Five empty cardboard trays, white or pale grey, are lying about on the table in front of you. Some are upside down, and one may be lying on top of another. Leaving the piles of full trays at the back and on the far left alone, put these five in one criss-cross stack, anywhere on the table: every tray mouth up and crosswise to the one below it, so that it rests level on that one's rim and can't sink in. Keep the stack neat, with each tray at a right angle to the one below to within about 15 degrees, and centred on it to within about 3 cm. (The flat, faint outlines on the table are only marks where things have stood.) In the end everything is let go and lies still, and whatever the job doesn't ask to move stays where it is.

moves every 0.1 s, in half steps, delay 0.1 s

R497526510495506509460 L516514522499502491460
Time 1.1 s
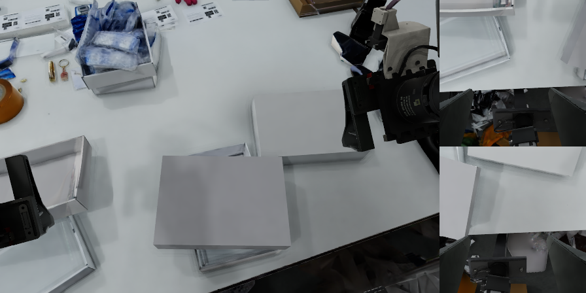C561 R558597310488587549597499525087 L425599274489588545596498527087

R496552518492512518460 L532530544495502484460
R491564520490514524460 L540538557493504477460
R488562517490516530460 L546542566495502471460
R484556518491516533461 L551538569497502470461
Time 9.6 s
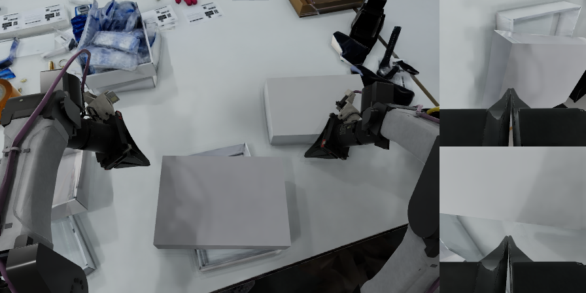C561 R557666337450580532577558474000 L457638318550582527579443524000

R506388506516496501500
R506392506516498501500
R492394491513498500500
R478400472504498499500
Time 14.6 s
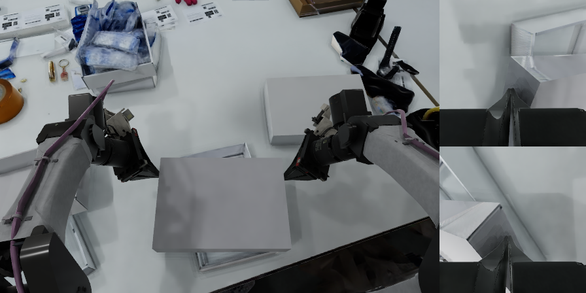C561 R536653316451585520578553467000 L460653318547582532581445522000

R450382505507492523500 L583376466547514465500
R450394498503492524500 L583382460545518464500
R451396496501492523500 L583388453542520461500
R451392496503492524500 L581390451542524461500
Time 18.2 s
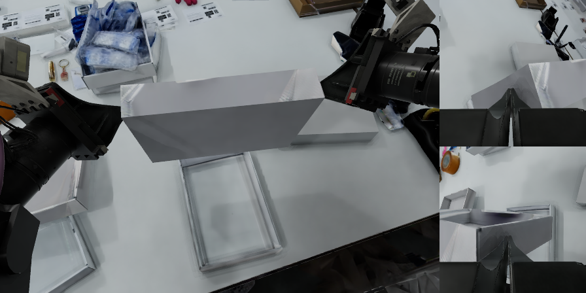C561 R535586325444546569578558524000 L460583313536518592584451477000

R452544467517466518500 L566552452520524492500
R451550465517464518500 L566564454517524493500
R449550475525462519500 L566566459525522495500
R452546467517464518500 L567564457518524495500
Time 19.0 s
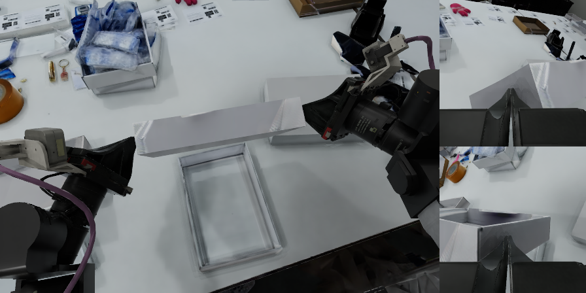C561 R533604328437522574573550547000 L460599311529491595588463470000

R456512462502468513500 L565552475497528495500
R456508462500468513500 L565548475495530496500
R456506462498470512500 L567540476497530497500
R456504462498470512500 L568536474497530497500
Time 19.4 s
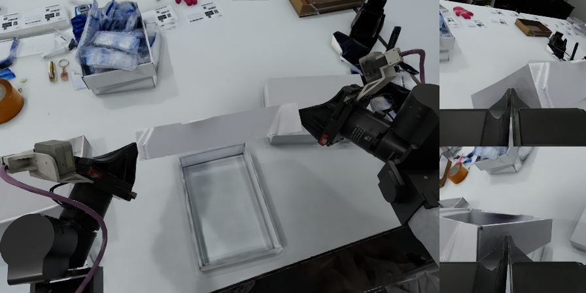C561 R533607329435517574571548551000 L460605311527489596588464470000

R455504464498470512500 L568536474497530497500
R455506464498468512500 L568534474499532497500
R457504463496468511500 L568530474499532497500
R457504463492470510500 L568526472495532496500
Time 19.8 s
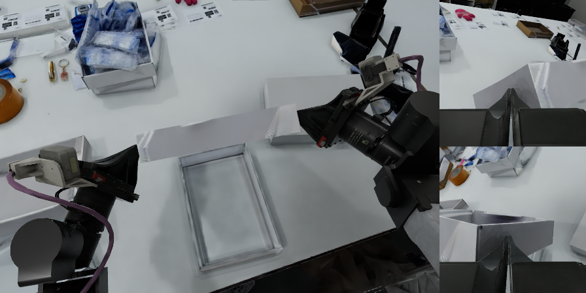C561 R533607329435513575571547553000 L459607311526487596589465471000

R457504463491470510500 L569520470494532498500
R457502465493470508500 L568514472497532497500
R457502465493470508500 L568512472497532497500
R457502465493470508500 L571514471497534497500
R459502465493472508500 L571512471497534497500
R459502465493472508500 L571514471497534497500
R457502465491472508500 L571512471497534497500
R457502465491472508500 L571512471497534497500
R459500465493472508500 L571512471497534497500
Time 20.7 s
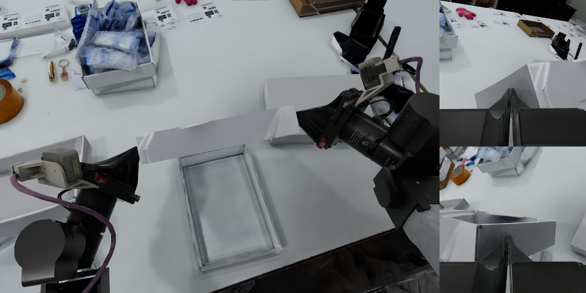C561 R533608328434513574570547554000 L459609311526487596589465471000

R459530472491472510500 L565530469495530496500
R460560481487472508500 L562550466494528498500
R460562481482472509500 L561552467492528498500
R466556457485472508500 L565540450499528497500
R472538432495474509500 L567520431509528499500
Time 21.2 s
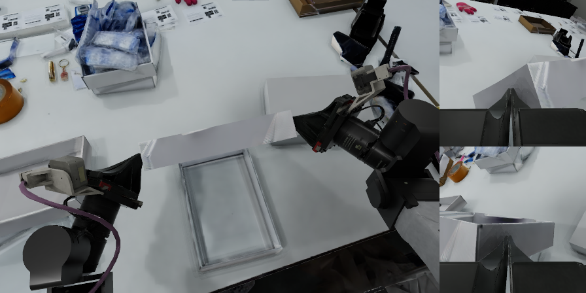C561 R533614329434514573569548554000 L459614310526488596589464472000

R476538412493474508500 L572530416503528499500
R479538403489474509500 L572536410499526497500
R476528420489474509500 L568530428497528497500
R474520431482472505500 L564522439484528492500
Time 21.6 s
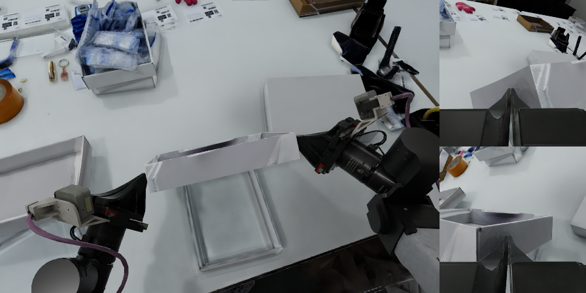C561 R535620321434513574569548553000 L462618301525486596589465471000

R474512437476474503500 L562510445472528489500
R479514436472474501500 L566506440466530487500
R479506443477474501500 L567496444470530484500
R480506447477474501500 L565496450471528480500
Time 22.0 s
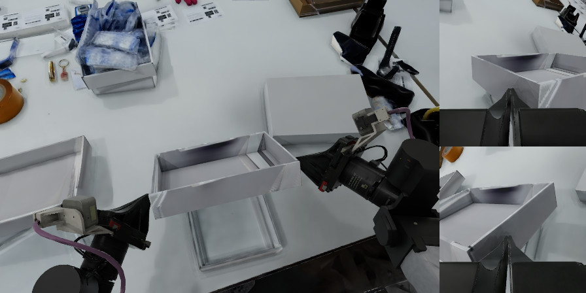C561 R536627313434527570570556544000 L463626294524507597588457481000

R480508447479476501500 L564498452471528478500
R478520451473476504500 L563506455468526475500
R478530457469478505500 L564510460466526474500
R479534462467480506500 L562520464465526472500
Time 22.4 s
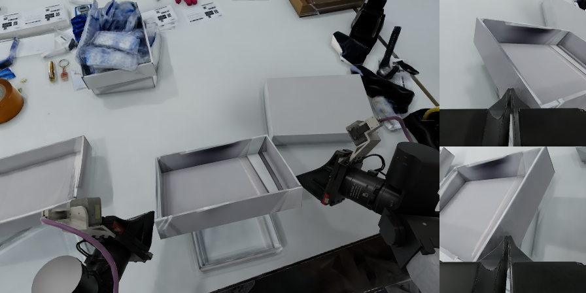C561 R537634306435542563572561534000 L464634288524529593586449494000

R480538464467482506500 L563530468463526471500
R480536466468482506500 L562532470460524468500
R478534470470484509500 L562528470459524465500
R476512477480484510500 L559498479478522470500
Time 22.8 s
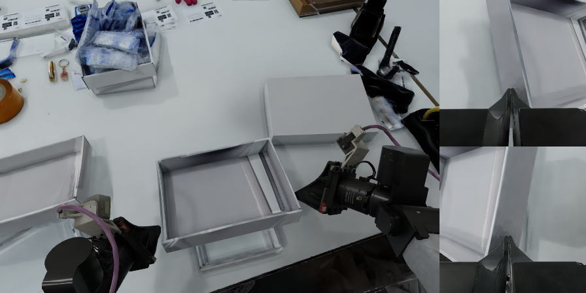C561 R538645301436556553574563522000 L465645284526551582582444510000

R474508477486484512500 L558490483488522471500
R472508476487486515500 L556488483492522472500
R471512474484486516500 L555494480490522472500
R470518469482486515500 L554492482492520472500
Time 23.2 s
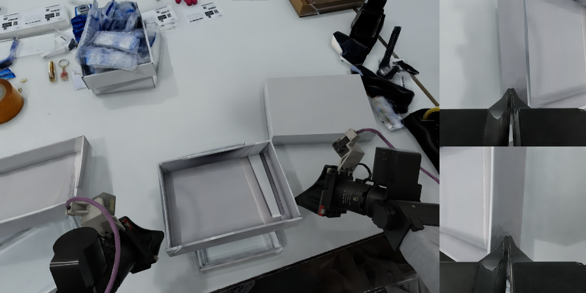C561 R539649300438561549576563518000 L466650282528559576580442516000

R469518467482486515500 L554488484494520473500
R469518465484486518500 L552486483494518473500
R467516466484486518500 L552486483494518473500
R467516466484486518500 L552488483496518473500
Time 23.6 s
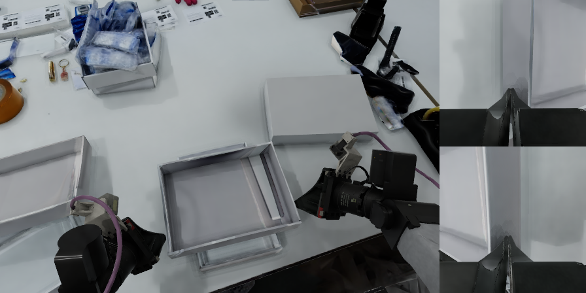C561 R540652299438563547576563516000 L466652281528562573579442519000

R468518464481486519500 L552492481494518473500
R466520463481486519500 L553492480494520473500
R468518464482486517500 L552492481495520475500
R466514463484486518500 L552488481495520475500
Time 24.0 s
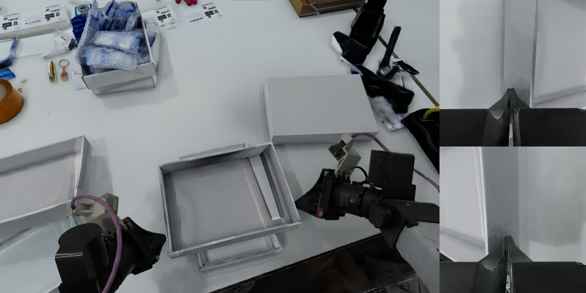C561 R540653299438564547576563515000 L466653281529563572579442520000

R466512463484486518500 L552486481497520476500
R466512463484486518500 L552486481497520476500
R466512463484486518500 L552486481497520476500
R466510463484486518500 L552486481497520476500
R468510464484486518500 L552486481497520476500
R468510464484486518500 L552486481497520476500
R491504482492490512500 L526486483500514481500
R515498501501492504500 L501486484500510487500
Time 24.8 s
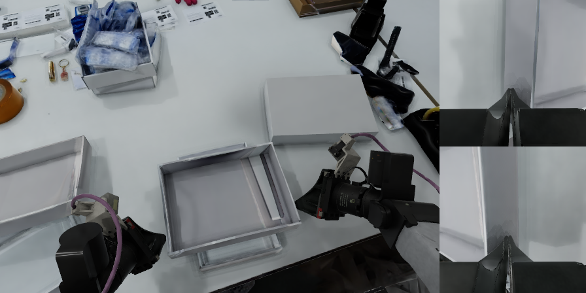C561 R540653298438564546576563515000 L466653281529564571578441520000

R537492521509496499500 L477486486502506494500
R534488526512496496500 L480482496505506497500
R533454528515496494500 L480442502512504502500
R529424520512496496500 L484408499516506503500
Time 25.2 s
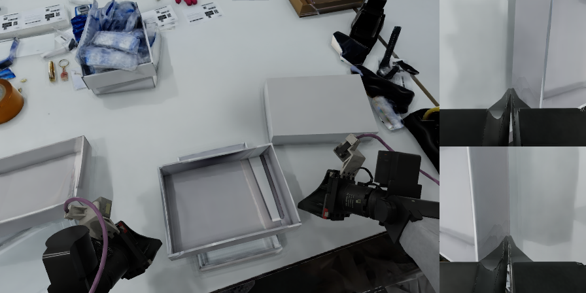C561 R543653298437563545576563516000 L463654278532565569577440522000

R526384523516496495500 L487368502518504502500
R518354523523496495500 L492344504520506502500
R532388542518498491500 L484386518509504505540
R552438561510500489500 L471438530501502509540
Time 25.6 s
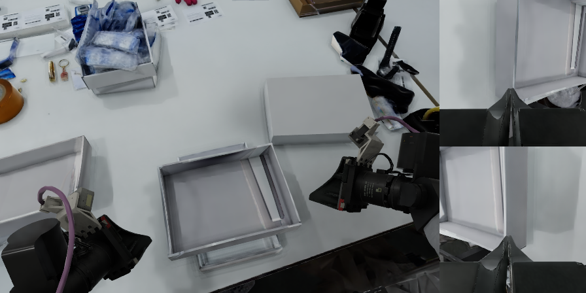C561 R545637299438563547576562518000 L461636278532564570577440520007

R559482564500502487500 L467482529493500508540
R563502565501500485500 L462500527491500510522
R568502569506500483500 L453492533495500515515
R574504575508500482500 L448486538498500518500
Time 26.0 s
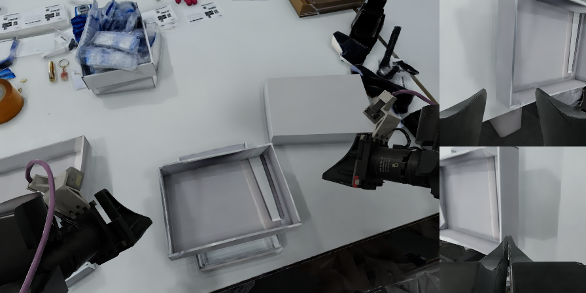C561 R552632309441565548579559518000 L457633283530569566579443523059

R562506560508500484500 L457490528499500516500
R562508560508500484500 L455492527499500516500
R569508567508502482500 L452494531497500516500
R578510578509502480500 L445494539496500518500
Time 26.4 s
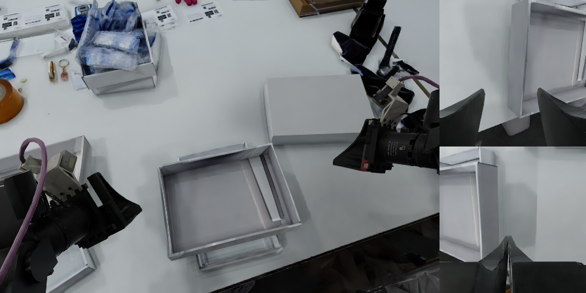C561 R560634317445567549582554519000 L451632289526573563583449524061

R563510559506502483500 L458494526497500516500
R565510559506502483500 L458494526497500516500
R569510565506502483500 L453494529496500518500
R580512577506502481500 L443494538496498520500
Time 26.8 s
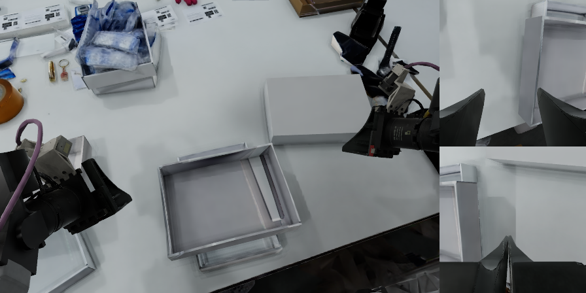C561 R568635326449569551585549519000 L445633294522577560586456525061

R565514557505502485500 L454496525497498516500
R565514557506502483500 L453496527497498516500
R567512564506502483500 L450494532494500517500
R575512573506502483500 L445494541494500517500
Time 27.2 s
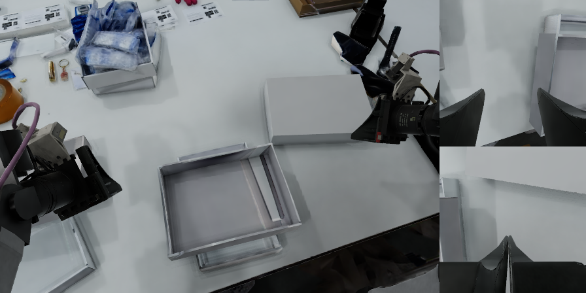C561 R575637335454571553588543519000 L438633300517580557589463526061

R579520572504502482500 L442498542494500519500
R581520573502502482500 L440498541494500519500
R577520567501502484500 L443496540494500519500
R576522565501502484500 L441498539494500519500
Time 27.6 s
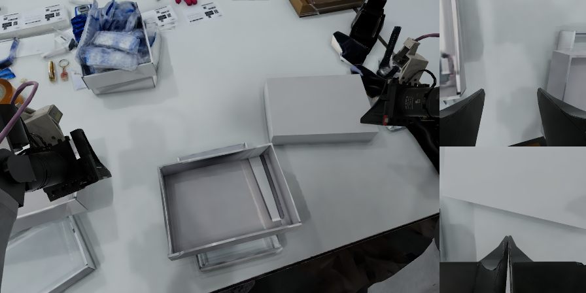C561 R585638347459572556591537520000 L431634308512584553592471526061

R576522565501502484500 L441498539494498519500
R577522567501502484500 L441498539494498519500
R577528567501504484500 L441504539493498521500
R577532565501504484500 L441508538493500521500
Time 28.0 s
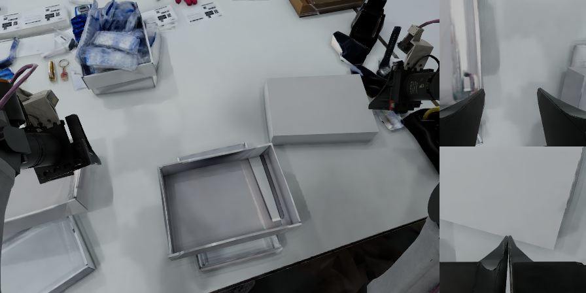C561 R593640358464573558593530520000 L424634316505587549594479527061

R573534560499504485500 L445512533492500518500
R560530541498502487500 L457508522493498515500
R551538529499502489500 L467512512496498511500
R544542519499502491500 L473514506499498510500
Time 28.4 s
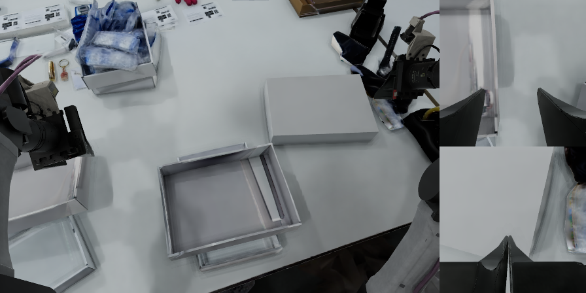C561 R600642367468574559595525519000 L418637321500589546596487526061

R542546518499502491500 L475516505499498508500
R542546518499502491500 L477518505498498506500
R539542517499502491500 L480522502496496505500
R537536514501502492500 L480520502499496504500
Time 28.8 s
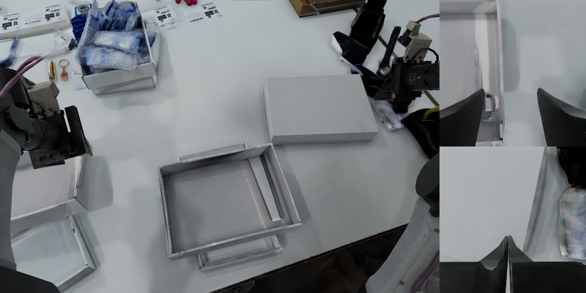C561 R602647369470575559595523519000 L416639322498589545596490526061

R537532514501502492500 L482514503
R536532512500502494500 L484514499499498504500
R536538512498502493500 L485520495497498503500
R534536511498502493500 L485522495495498503500
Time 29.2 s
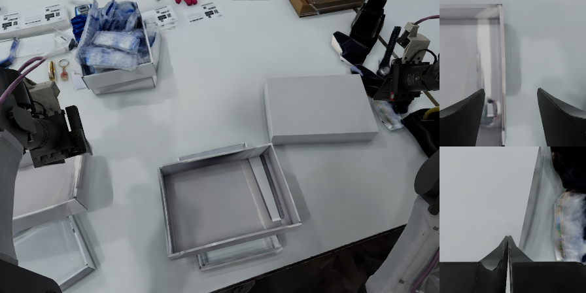C561 R604649371471575560596522519000 L415640324496589546596491526061

R533528509500502494500 L485520493495496503500
R531522508500502494500 L488518492495496503500
R528520505 L488512492
R528520503 L490510492
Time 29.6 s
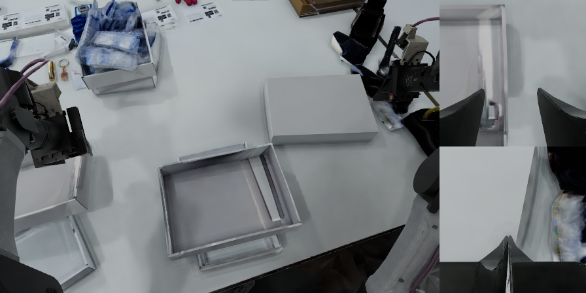C561 R604651372471575560596521519000 L415642324496589545596492526061

R528520503 L490510492
R528520503 L492510493
R523518501 L494510494
R515512501 L497508495
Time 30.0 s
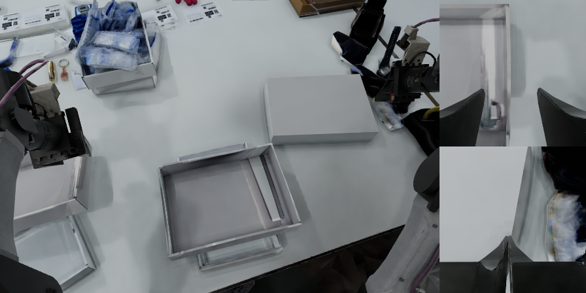C561 R607652372473575560596520519000 L414642324494589544596493527061

R506504502 L499504497
hold
hold
hold
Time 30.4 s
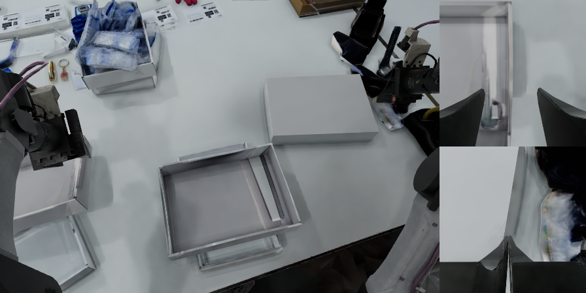C561 R608653372474576560596519518000 L413643323494590544596493527061

hold
L506520494504502499500
L510538489509504499500
L520548477505504497500
L521528480509504499500
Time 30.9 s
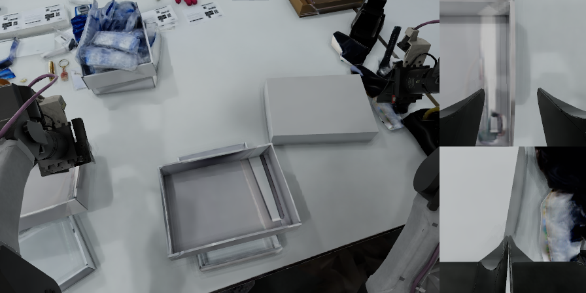C561 R608653372474576560596519519000 L414653322494590543596493528061

L520502492513504500500
L518488497511504499500
L516476501511504499460
L515468505509504499460
